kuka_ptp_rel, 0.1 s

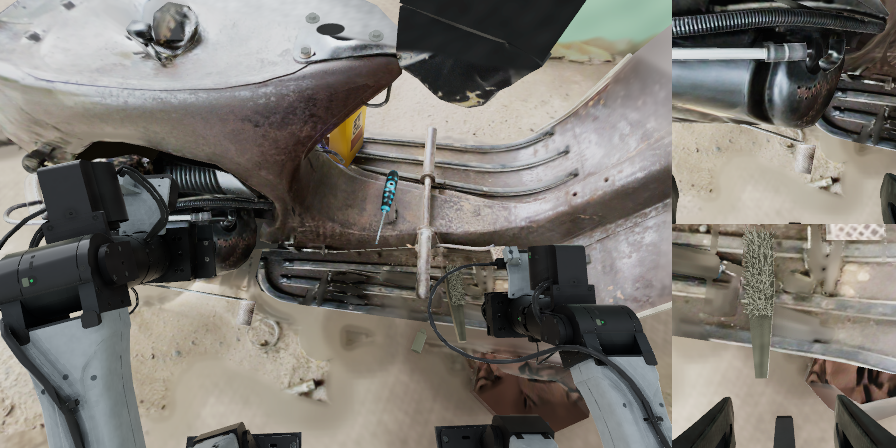R joints -2 57 52 -64 -1 -1, 214 -233 409, 36 1 -93, 0 -100 -1, 50. L joints 14 76 99 -83 6 10, 275 278 571, 50 2 -86, 3 -100 0, 98. Camera 37 52 1068, 48 -1 -88, -4 -100 -1

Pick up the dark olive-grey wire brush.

R: PTP_REL {A1 0.85, A2 -1.12, A3 -2.49, A4 1.72, A5 0.40, A6 0.91}
R: GRIP(49.9)
